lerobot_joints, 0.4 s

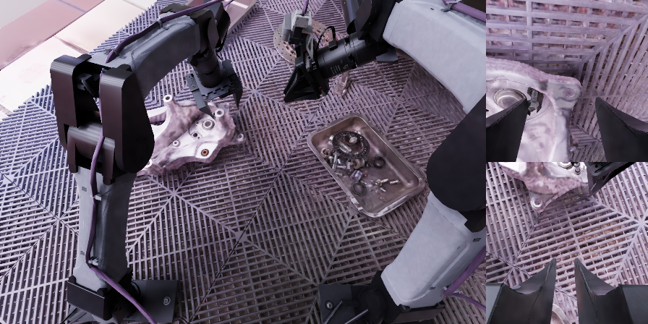R joints 6 117 104 -62 -53 -71, 415 -84 163, 5 81 -58, 100 -8 -1, 18. L joints -18 137 123 -63 2 -41, 459 71 58, 19 -9 -98, 37 -91 16, 70. Camera 46 3 565, 44 2 -90, 2 -100 -1
{"right_j1.pos": 6.4, "right_j2.pos": 116.8, "right_j3.pos": 103.5, "right_j4.pos": -62.2, "right_j5.pos": -53.2, "right_j6.pos": -71.3, "right_grip.pos": 21, "left_j1.pos": -18.2, "left_j2.pos": 136.9, "left_j3.pos": 122.6, "left_j4.pos": -63.2, "left_j5.pos": 1.7, "left_j6.pos": -40.9, "left_grip.pos": 80}

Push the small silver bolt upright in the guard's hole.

{"right_j1.pos": 6.4, "right_j2.pos": 116.8, "right_j3.pos": 103.5, "right_j4.pos": -62.2, "right_j5.pos": -53.2, "right_j6.pos": -71.3, "right_grip.pos": 22, "left_j1.pos": -18.3, "left_j2.pos": 136.8, "left_j3.pos": 122.9, "left_j4.pos": -62.9, "left_j5.pos": 1.7, "left_j6.pos": -41.1, "left_grip.pos": 81}
